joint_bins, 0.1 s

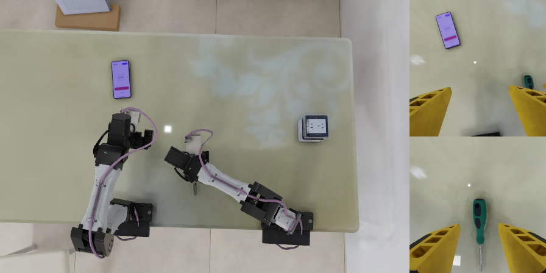R joints 64 121 90 -50 14 58, 224 64 54, 29 4 -96, 9 -100 -1, 62. L joints -7 73 62 -54 0 0, 296 274 182, 44 -6 -90, -13 -99 0, 94. Camera 133 14 1422, 12 1 -99, 5 -100 0

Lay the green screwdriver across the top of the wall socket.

128 128 127 129 128 128 167 128 128 128 128 128 128 255
